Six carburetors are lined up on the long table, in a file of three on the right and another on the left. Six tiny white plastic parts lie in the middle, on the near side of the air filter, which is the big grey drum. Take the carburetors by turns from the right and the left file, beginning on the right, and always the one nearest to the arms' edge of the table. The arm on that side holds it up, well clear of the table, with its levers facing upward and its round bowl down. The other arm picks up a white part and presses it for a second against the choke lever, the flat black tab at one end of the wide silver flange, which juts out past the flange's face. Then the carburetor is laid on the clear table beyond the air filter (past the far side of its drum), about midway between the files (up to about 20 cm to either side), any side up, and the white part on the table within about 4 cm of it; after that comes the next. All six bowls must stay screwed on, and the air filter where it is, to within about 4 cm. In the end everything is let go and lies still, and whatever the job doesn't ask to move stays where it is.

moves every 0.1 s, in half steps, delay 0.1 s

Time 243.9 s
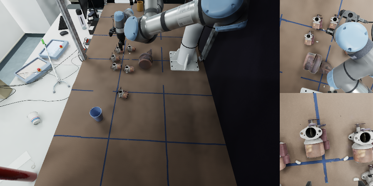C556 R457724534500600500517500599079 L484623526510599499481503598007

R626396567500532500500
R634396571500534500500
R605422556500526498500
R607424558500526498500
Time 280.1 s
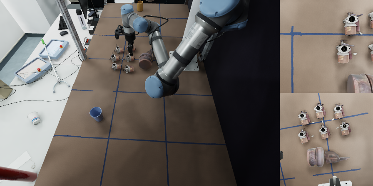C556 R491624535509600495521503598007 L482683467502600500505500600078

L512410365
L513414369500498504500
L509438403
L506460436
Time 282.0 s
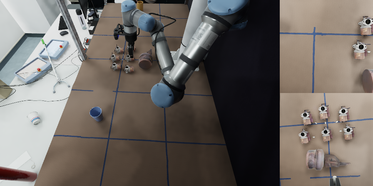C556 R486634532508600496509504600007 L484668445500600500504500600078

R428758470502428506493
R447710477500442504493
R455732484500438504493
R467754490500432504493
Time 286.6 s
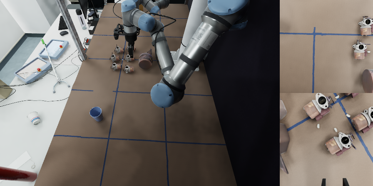C556 R488705569501600503416499554032 L484668445500600500504500600078

R521398627
R524392639
R524390647
R520414613
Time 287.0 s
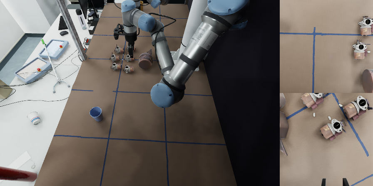C556 R490693584501600503416499554032 L484668445500600500504500600078

R520416615498502500500
R521414619
R523408631496502500500
R523408633
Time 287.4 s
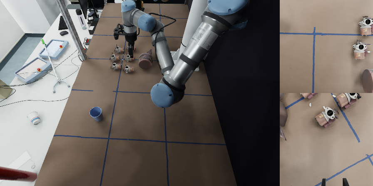C556 R493682599501600502416499554032 L484668445500600500504500600078

R523412627
R517436593
R511458561
R506476534
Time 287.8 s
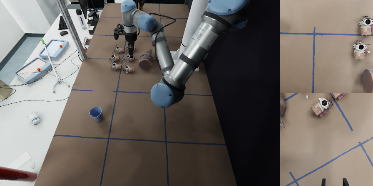C556 R495672613501600501416500554032 L484668445500600500504500600078

R503486518
R500492508
R500496504
hold
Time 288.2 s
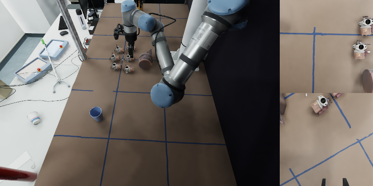C556 R496670617501600501416500554032 L484668445500600500504500600078

hold
hold
R500502496
R500502496
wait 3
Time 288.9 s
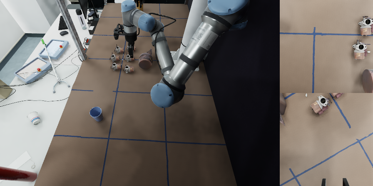C556 R496670617501600501416500554032 L484668445500600500504500600078

hold
hold
hold
hold
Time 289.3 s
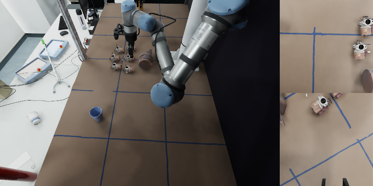C556 R496670616501600501416500554032 L484668445500600500504500600078

hold
hold
hold
hold
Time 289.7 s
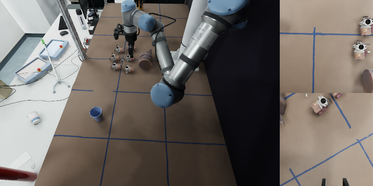C556 R496670616501600501416500554032 L484668445500600500504500600078

hold
hold
hold
hold
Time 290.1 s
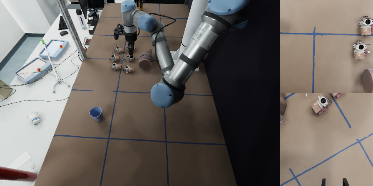C556 R496670616501600501416500554032 L484668445500600500504500600078

done
